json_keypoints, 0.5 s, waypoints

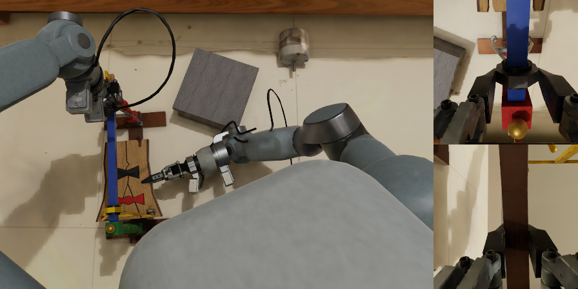R 292 144 133, 8 100 1, -6 -1 100, 20. L 473 132 308, 1 0 -100, 33 94 1, 40. Camera 93 13 1203, 20 -9 -98, -41 -91 0
{"right": {"points": [282.8, 24.3, 132.0, 293.2, 144.1, 113.5, 290.8, 143.8, 153.4]}, "left": {"points": [471.9, 131.7, 428.5, 482.5, 160.4, 308.6, 462.8, 103.8, 308.3]}}

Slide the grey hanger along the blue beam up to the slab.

{"right": {"points": [283.2, 23.8, 131.9, 293.2, 143.5, 123.2, 291.7, 143.4, 143.2]}, "left": {"points": [442.8, 139.2, 428.5, 446.5, 149.1, 308.5, 439.9, 130.3, 308.4]}}
